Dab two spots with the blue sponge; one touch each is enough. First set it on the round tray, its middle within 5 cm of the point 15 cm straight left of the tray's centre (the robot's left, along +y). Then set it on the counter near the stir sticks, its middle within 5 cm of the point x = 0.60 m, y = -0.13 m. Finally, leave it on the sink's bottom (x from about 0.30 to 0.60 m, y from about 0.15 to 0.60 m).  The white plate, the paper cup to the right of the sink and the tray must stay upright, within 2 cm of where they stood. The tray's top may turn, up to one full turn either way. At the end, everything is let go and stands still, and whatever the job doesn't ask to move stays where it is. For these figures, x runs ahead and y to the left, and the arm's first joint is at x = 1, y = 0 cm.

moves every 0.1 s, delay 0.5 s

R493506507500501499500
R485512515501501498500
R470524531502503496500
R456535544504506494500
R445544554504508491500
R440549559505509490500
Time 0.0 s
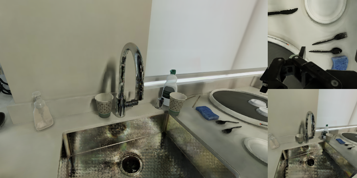C524 R645556371482598489402481491088e652460262

R440551562505510490500
R443551564505510490500
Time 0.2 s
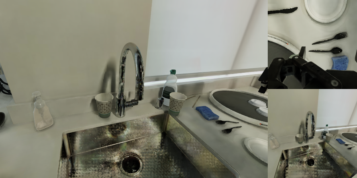C524 R643558374483598490402482491088e651460265

R452548560503508491500
R459545555502506493500
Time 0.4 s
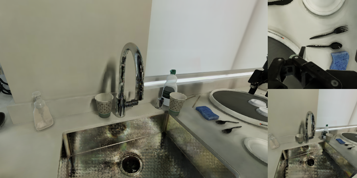C524 R637562378486599492401485492088e650460269

R471539545502504495500
R480533537501503496500
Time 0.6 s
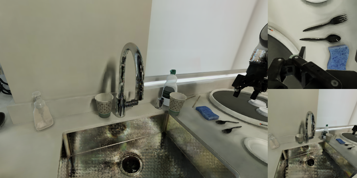C524 R628569385490599495401490496088e646460277

R490520526501502497500
R495509518
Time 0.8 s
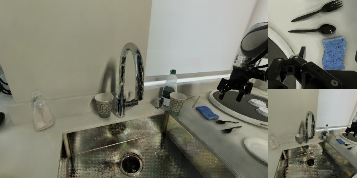C524 R619577393494600498400494500088e641461287

R497500512
R498496509
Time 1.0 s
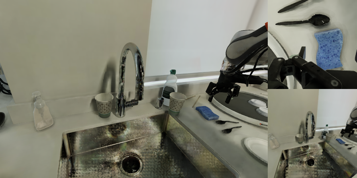C524 R612584399497600499400497502088e637463296

R499495507
R499496506
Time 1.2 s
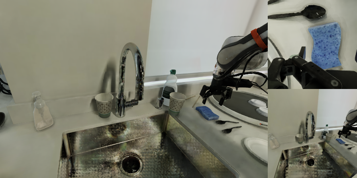C524 R610590403498600498400498503088e634466302

R499498504
R499499503
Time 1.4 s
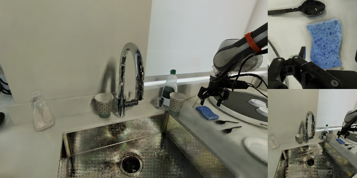C524 R609592405499600498400499503088e633467305

hold
hold
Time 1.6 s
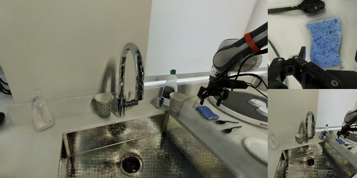C524 R609592406499600498400499503088e633467305

hold
hold
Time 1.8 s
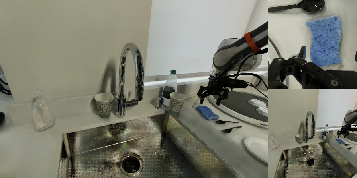C524 R609591407500600499400500504088e633467305

hold
hold
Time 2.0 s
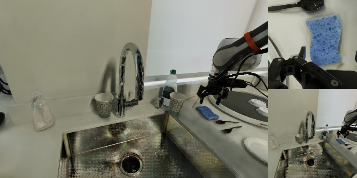C524 R609591407500600500400500504088e633467305

hold
hold
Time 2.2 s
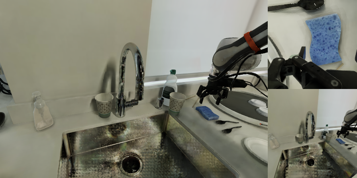C524 R609591407500600500400500504088e633467305

R501510499
R503521499500501500500
R503532499
R503539498
R503536496
R502528496
R501516496
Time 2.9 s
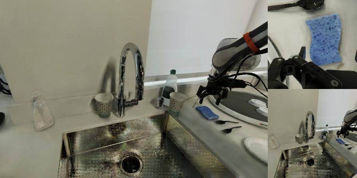C524 R609592407500600500400500504088e632468307

R501506496
R500501496
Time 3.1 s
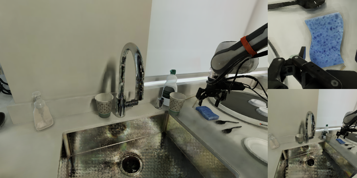C524 R609597408501600500400501504088e632470309

R500499496
R500499496
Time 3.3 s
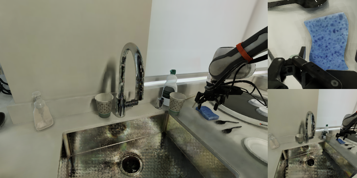C524 R609602408501600499400501504088e631471311

R500499495
R500499495
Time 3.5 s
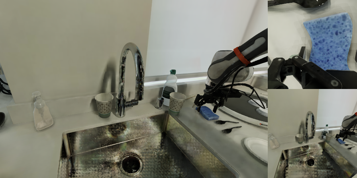C524 R609605408502600499400502504088e630472313

R500499495
R501498496
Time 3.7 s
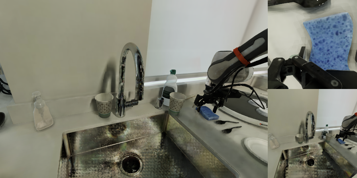C524 R609605408502600500400502504088e630472313

R501497496
R501497497
R501497498
hold
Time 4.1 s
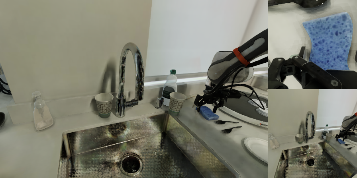C524 R609605407501600500400501505088e630472313

hold
hold
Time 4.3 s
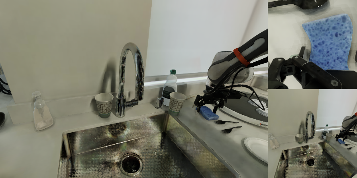C524 R609605407501600500400501505088e630472313

hold
hold
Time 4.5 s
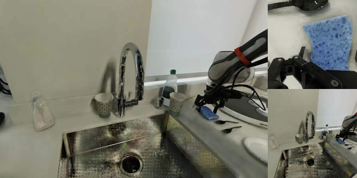C524 R609605407500600500400500506088e630471312

hold
hold
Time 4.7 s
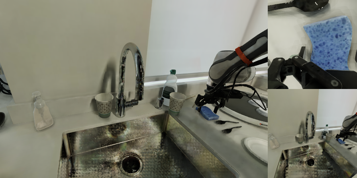C524 R609604406500600500400500506088e631471312

hold
hold
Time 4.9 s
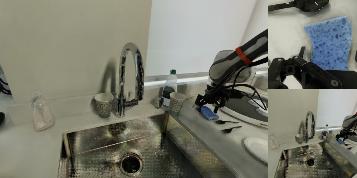C524 R609604406500600500400500505088e631471312

hold
hold
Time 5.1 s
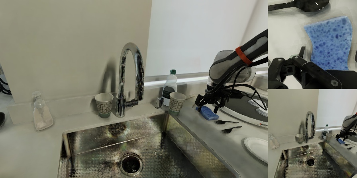C524 R609604406500600500400500505088e631471312

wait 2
R500501501500501500460
R500502501500501500460
R500502501500500500460
R500502501500500500460
R499501501500500500460
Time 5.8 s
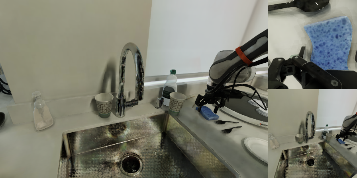C524 R609604406500600500400500505088e631471312

R499501501500500500460
R500488501500500500460
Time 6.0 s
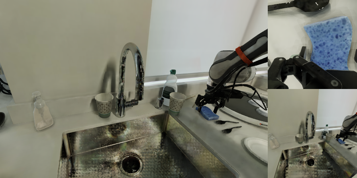C524 R609604406500600500400500505082e631471312

R501476502500500500460
R514454505500500500460
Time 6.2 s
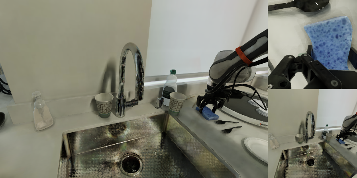C524 R609604406500600500400500505058e631471312

R527433506
R554433511
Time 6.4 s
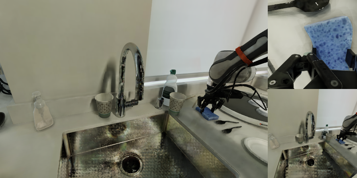C524 R609604406500600500400500505052e631471312

R575440514
R590463516
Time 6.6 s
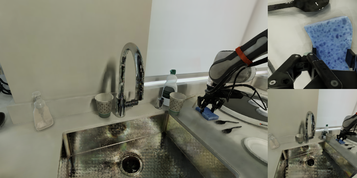C524 R609604407500600500400500505052e631471312

R595483517
R586504517
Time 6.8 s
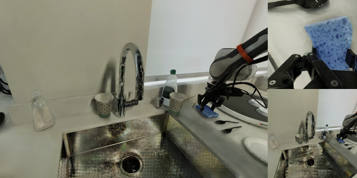C524 R610600408499600501400499505052e632470310

R576518518
R554530516
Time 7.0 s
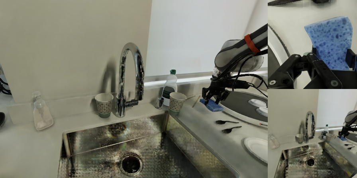C524 R617590411499600501400499506052e635468307

R537537515
R519533514
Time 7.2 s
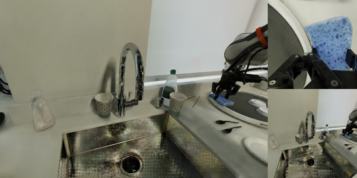C524 R635584414499600502400499506052e639467305

R509526512
R503517510
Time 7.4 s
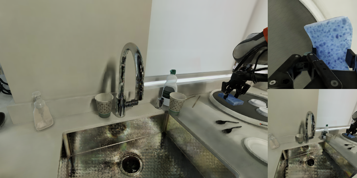C524 R646584415499600502400499506052e641467307

R502509508
R501505507
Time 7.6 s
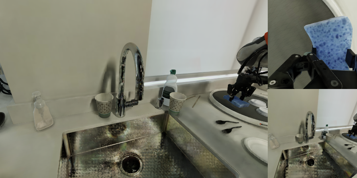C524 R654589417499600500400499506052e642469310

R501503506
R501502506
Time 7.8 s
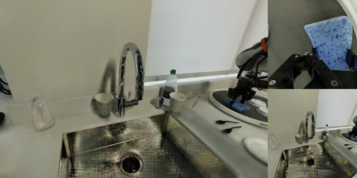C524 R657595417499600499400499506052e642472314

R501501506
R501500506
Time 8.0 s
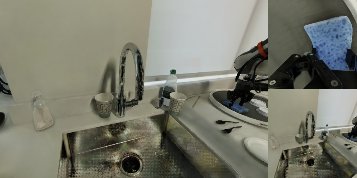C524 R658598418499600499400499506052e642473317

R501499505
R501499505
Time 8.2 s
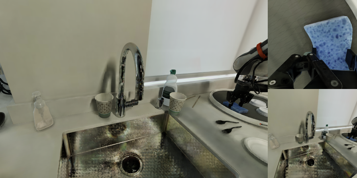C524 R658599418499600499400499506052e642473317

R501500505
R501500504
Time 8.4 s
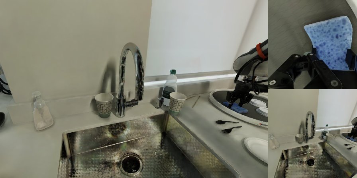C524 R658599418499600499400499506052e642474317

R501500502
hold
hold
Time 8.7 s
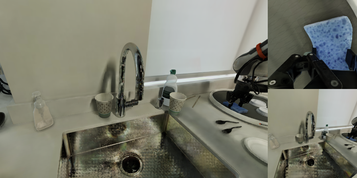C524 R658599419499600499400499505052e642474318

hold
hold
